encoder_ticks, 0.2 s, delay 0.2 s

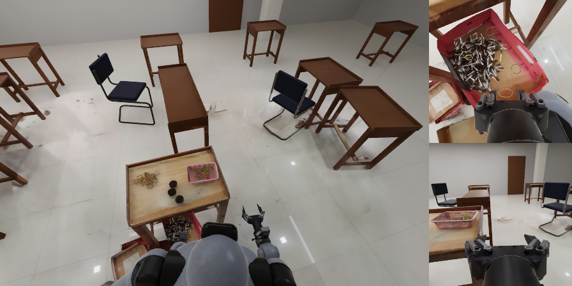R joints -101 70 30 129 17 -13 -2, 409 -196 314, 95 18 -27, 19 -98 0, 90. L joints 87 -45 5 -129 -77 35 -66, 201 181 102, 30 -1 -95, -4 -100 0, 45. Camera -78 11 1427, 66 3 -75, 6 -100 1
899,2839,2386,3519,2237,1901,2029,90,3037,1537,2102,585,1177,2449,1301,45

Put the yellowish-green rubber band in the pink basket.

899,2839,2386,3519,2237,1901,2029,90,2991,1565,2163,601,1138,2409,1286,45
